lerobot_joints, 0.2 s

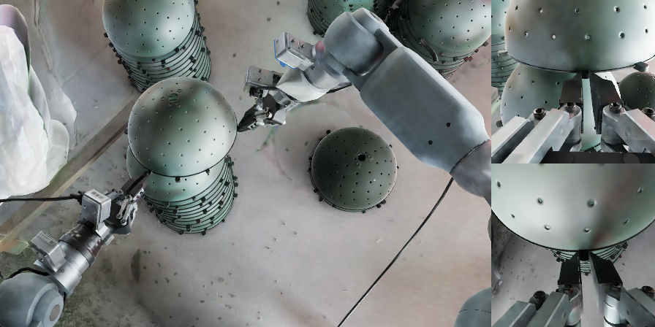R joints 14 70 -63 64 41 -28 -68, 470 81 345, -32 55 -78, 95 16 -28, 10. L joints 120 -59 -45 -125 -39 0 15, 336 236 358, 87 -38 -32, -32 -92 22, 7. Camera 145 10 1332, 25 5 -97, 19 -98 0
{"right_j1.pos": 13.7, "right_j2.pos": 70.2, "right_j3.pos": -62.7, "right_j4.pos": 64.1, "right_j5.pos": 41.4, "right_j6.pos": -27.7, "right_j7.pos": -68.2, "right_grip.pos": 10, "left_j1.pos": 120.4, "left_j2.pos": -58.8, "left_j3.pos": -45.1, "left_j4.pos": -125.3, "left_j5.pos": -38.7, "left_j6.pos": 0.4, "left_j7.pos": 14.7, "left_grip.pos": 7}

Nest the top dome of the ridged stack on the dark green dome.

{"right_j1.pos": 15.3, "right_j2.pos": 64.5, "right_j3.pos": -63.1, "right_j4.pos": 71.4, "right_j5.pos": 43.5, "right_j6.pos": -29.9, "right_j7.pos": -64.6, "right_grip.pos": 0, "left_j1.pos": 119.4, "left_j2.pos": -57.8, "left_j3.pos": -44.1, "left_j4.pos": -125.6, "left_j5.pos": -37.8, "left_j6.pos": -0.4, "left_j7.pos": 15.9, "left_grip.pos": 0}
